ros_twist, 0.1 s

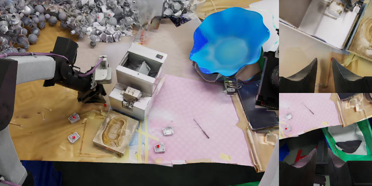R 280 -271 316, 48 1 -88, -1 -100 -1, 19. L 367 136 33, 24 -74 -62, -96 -27 -5, 26. Camera -63 -99 802, 52 14 -84, 26 -97 0

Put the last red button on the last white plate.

right_twist: {linear: {x: 0.000, y: 0.000, z: 0.000}, angular: {x: 0.00, y: 0.00, z: 0.00}}
right_gripper: {position: 0.020}
left_twist: {linear: {x: -0.007, y: 0.004, z: -0.005}, angular: {x: 0.01, y: 0.03, z: 0.00}}
left_gripper: {position: 0.026}
